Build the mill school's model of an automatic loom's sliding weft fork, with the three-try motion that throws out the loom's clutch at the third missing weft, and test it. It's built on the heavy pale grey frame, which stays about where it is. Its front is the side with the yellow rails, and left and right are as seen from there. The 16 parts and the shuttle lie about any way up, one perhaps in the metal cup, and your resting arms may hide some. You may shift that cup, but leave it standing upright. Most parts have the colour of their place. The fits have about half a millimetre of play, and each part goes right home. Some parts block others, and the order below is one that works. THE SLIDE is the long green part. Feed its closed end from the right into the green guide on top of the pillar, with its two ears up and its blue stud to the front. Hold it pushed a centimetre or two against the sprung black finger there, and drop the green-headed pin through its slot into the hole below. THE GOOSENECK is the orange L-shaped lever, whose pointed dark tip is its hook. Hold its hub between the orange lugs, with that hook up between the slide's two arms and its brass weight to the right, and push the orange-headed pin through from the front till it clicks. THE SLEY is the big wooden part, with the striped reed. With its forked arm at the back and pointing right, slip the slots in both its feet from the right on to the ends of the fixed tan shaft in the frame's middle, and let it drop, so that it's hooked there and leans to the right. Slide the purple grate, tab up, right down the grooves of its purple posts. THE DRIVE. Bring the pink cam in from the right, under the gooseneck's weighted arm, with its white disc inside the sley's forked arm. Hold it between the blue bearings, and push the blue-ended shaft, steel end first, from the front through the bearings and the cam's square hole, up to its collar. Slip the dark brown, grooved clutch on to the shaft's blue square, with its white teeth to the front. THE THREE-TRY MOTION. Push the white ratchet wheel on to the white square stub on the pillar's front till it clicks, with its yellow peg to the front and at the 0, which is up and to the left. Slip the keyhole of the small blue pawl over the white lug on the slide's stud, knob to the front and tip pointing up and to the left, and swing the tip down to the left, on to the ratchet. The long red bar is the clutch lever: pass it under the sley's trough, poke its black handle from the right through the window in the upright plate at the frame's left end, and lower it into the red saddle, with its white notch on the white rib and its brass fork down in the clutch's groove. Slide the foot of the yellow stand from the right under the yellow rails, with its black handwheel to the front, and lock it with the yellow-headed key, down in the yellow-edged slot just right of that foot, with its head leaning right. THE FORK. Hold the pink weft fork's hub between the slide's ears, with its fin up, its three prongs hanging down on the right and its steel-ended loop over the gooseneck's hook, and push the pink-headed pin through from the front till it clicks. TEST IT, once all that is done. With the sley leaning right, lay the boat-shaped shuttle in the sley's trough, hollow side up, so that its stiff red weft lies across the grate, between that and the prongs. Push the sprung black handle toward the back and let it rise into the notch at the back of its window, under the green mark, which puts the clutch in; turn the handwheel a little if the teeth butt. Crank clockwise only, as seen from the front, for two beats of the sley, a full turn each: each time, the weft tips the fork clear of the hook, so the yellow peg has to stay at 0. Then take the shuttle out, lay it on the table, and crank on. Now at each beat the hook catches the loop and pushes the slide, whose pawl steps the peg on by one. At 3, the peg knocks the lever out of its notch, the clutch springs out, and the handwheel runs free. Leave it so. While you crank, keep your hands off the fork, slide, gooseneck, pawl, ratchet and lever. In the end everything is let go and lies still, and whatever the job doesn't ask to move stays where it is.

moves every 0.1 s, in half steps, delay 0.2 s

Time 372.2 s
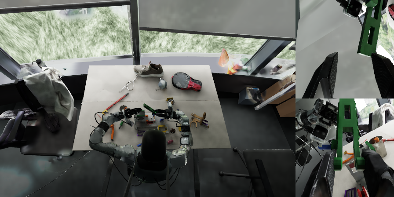C563 R519742347400493504501545590032e571746301 L493726344593499536482586548042e436709291

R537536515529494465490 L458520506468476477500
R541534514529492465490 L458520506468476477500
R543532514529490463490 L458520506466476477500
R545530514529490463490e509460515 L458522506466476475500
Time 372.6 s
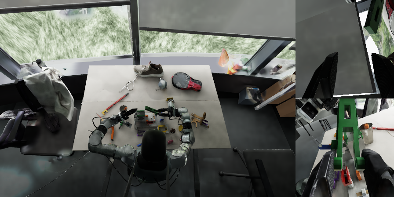C563 R525748349401513500504528596032e572740304 L487729345586495551489595529042e435709288

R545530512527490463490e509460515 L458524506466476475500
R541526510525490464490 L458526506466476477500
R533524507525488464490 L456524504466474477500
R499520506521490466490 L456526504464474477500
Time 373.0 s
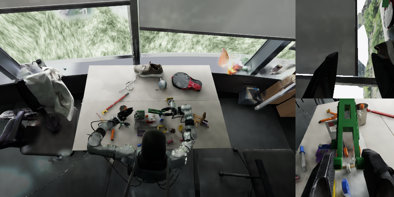C563 R532752351406535497501512599032e573735306 L480732347577494564499599510042e434708285

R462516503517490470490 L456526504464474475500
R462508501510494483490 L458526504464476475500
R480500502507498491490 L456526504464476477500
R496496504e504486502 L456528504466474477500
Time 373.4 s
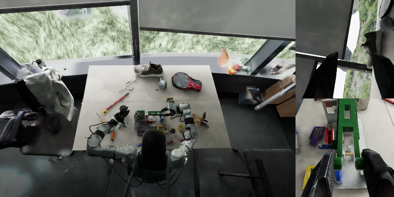C563 R530755351414550495496503600032e573732307 L473735349567498575511599493042e434708283

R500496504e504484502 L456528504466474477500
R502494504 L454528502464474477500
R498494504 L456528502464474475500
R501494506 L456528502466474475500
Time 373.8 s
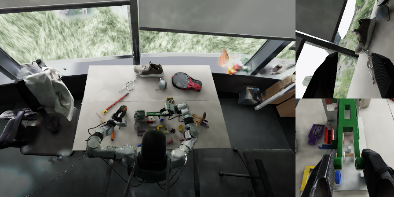C563 R528756351415553495495502600032e574731308 L466738350554506584528593475042e434707282

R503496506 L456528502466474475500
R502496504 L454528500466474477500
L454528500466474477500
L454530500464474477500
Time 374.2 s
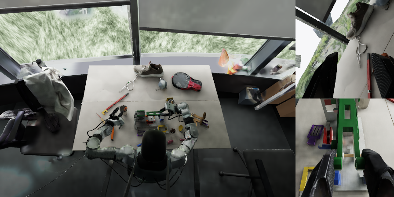C563 R529755352415552496496501600032e574730308 L458742352542516589545582464042e434706280

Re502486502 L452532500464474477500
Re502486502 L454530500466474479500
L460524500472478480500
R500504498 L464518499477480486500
